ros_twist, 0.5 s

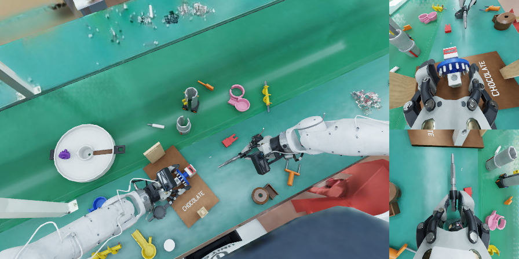R 310 -247 73, 24 70 -68, 94 1 34, 19. L 337 -6 53, 12 -93 -36, -99 -10 -10, 74. Camera 216 4 910, 29 -14 -95, -44 -90 0

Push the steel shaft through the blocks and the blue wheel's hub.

right_twist: {linear: {x: 0.071, y: 0.074, z: 0.004}, angular: {x: 0.06, y: -0.11, z: 0.24}}
right_gripper: {position: 0.000}
left_twist: {linear: {x: 0.000, y: 0.000, z: 0.000}, angular: {x: 0.00, y: 0.00, z: 0.00}}
left_gripper: {position: 0.033}
